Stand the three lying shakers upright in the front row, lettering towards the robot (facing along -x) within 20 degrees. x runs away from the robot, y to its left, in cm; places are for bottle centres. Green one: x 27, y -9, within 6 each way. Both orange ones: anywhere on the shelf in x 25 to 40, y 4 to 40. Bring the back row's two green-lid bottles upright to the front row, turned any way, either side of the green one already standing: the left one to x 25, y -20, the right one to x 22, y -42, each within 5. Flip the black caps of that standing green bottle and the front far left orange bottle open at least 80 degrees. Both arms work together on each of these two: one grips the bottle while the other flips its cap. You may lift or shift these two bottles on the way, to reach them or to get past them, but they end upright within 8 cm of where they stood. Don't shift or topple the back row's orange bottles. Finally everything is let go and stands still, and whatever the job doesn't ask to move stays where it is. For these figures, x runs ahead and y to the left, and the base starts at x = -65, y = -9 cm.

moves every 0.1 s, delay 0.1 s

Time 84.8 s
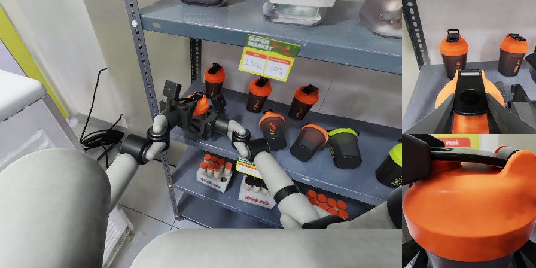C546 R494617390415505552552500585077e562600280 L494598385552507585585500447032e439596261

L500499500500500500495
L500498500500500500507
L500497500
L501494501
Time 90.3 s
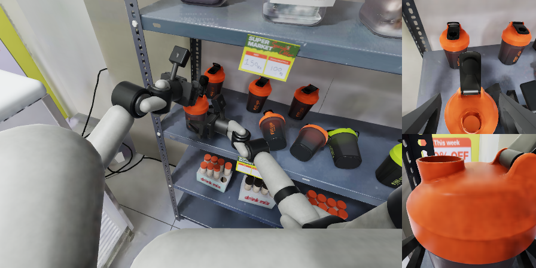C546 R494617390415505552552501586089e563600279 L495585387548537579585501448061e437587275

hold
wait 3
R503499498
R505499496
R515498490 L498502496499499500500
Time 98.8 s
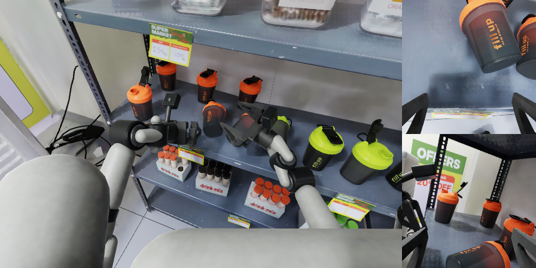C546 R523595365421475556561474575089e576609250 L492617367547560565588472462089e448603261

B496482500
B497486500
B498491500
hold
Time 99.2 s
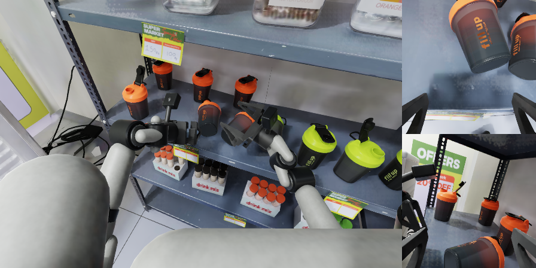C546 R522595365420475555560474576089e576608250 L491616366546560565588472463089e448603259

hold
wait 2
R501498498499499501500 L502499501499499499500
R502497497498497502500 L504498502499497498500
R503497493496494504500 L508497504500493497500
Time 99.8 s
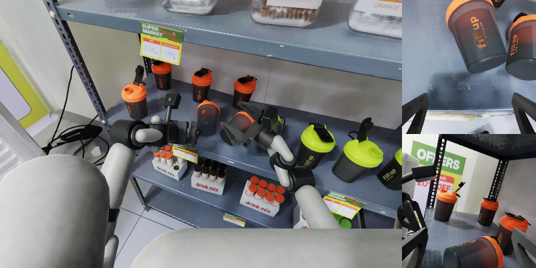C546 R522594364420473554560476576089e577608250 L491616367546559566589471464089e451604260

R504497489494491506500 L512497505499490496500
R504496487493489507500 L516499504498489495500e545513499
R504497488493489506500 L514498504499490495500e547511498
R504497490494491504500 L512498503499491495500
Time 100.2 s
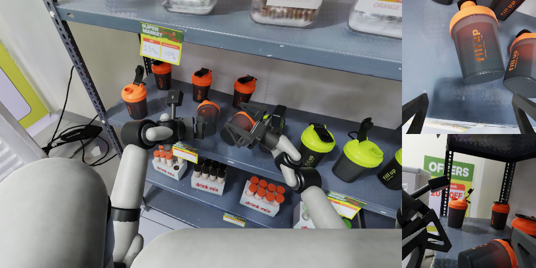C546 R524593361417470546551489585089e579607249 L495615369539558572591466478089e462608260

R502498493497495502500 L508498502500494497500
R501498494498495502500 L506498502500496498500
R501498493497494503500 L505500502499495498500e528502498
R502498493496494503500 L507498503499494498500e535501498
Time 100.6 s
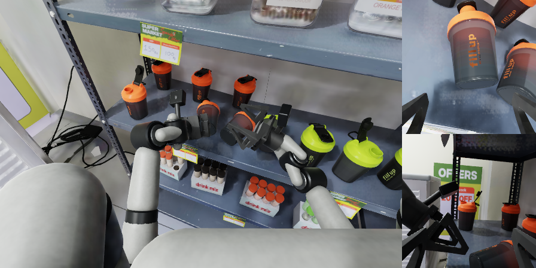C546 R525592358415468542545495589089e581607249 L497614371534557575592463486089e473609260

R502498493497495503500 L511497501499495496500
R502497493497495503500 L508497501500495497500
R501499496498497501500e503498499 L502500500500497499500e510499498
R501499496499497501500 L503500500500498499500
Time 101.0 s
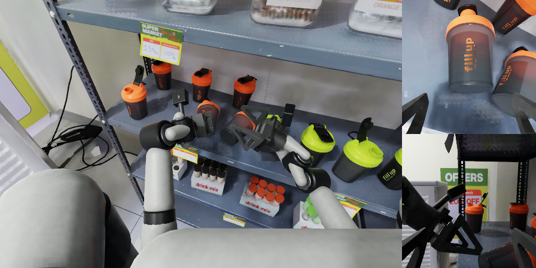C546 R525591357414467539541501591089e583606248 L500614371532556576591460491089e481610260

R500499496 L502499501
R500499498 L503498500
hold
hold
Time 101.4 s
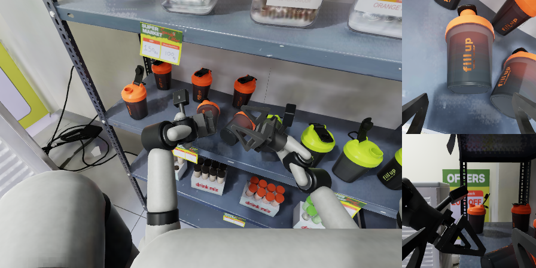C546 R525591356414466538540501592089e583606248 L500613371533556576591459491089e483610260

L501501503
L502503505
L505506512
L507507518
L509506523e513492516
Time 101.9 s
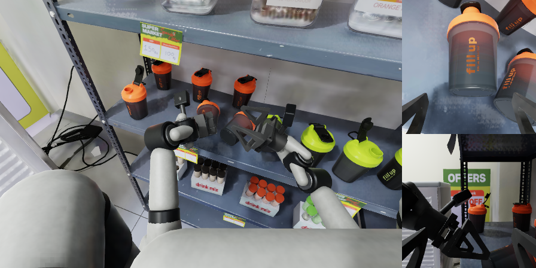C546 R525591356414466537539501592089e583606248 L501617375532557576591459493089e484609262

L510506525e515491517
L512508520
L510509516
L507510509
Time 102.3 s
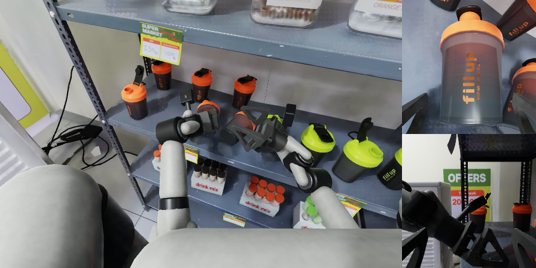C546 R525591356414466537539501592089e583606248 L505621383532556576591459493089e487607266

L507510505e509497501
L506506503e510498500
L507504500
L504504499499501500473
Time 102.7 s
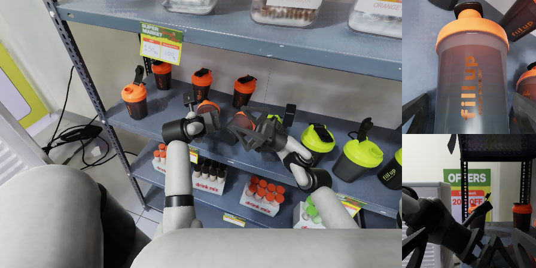C546 R525591356414466537539501592089e583606248 L506624384532556577591459492089e489606267

L502502500500501500473
L502500500500501500486
L501501500500500500491
L501501500500500501492
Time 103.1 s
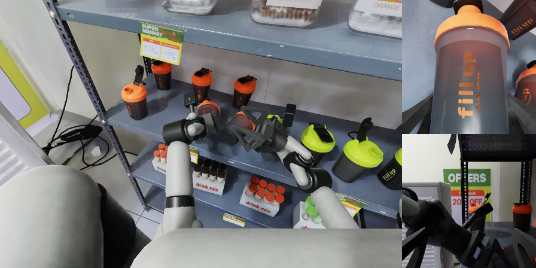C546 R525591356414466537539501592089e583606248 L506624384532556577591459492071e489606267

L501500500500500501492
L501497499
Re501499500 L501497499e500499500
L501494498
Re500499500 L500495498e498499500
L498487497502500501490
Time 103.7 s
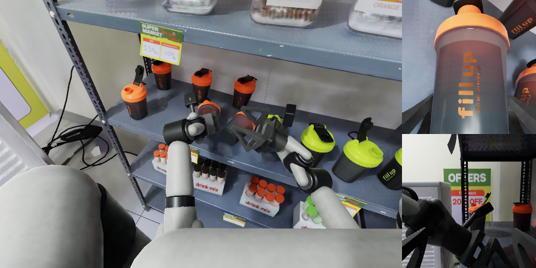C546 R526591356414466537539501592089e583606248 L506624384531557576591460492071e489607267

Re500499500 L498488497e494501498
L497484496503500501490
L491482495508500505490
L487475496512499507490
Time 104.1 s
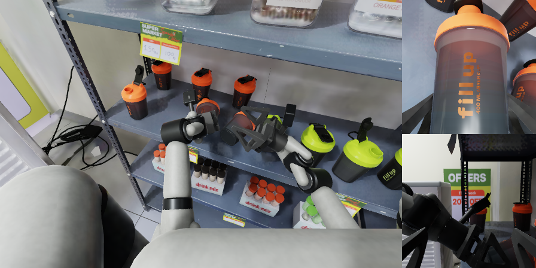C546 R526591356414466537539501592089e583606248 L505618383530553580592463490070e486608264

R496499502498499500500 L483483497514499509490
R492500505496498500500 L480490498515498510490
R484499512492497499500 L480493498515499511490e486505479
R476497519488496499500 L481492498514499511490e488504481
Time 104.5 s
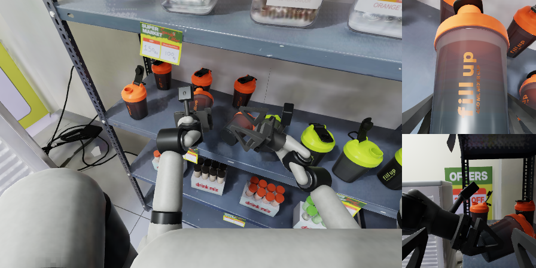C546 R522592357412469537536507593089e583605251 L497612382521538590597479486070e479610258

R472497522486494499500 L482492499514499510490
R472496524485494500500 L482493499514499510490
R480495518490496500500 L487496499509500507490
R480496518489496500500 L484497499509500508490
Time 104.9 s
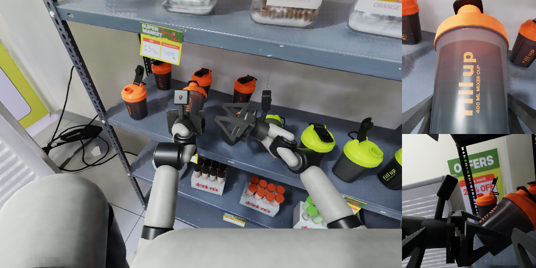C546 R512592365409478534529525593089e583603262 L491609382516524596599494485070e474611252

R476501521484495499500 L480494500513499511490
R474501522482493498500 L476496499513498513490
R478498522483493499500 L477498498512499513490
R482501522483494498500 L479496498512499511490
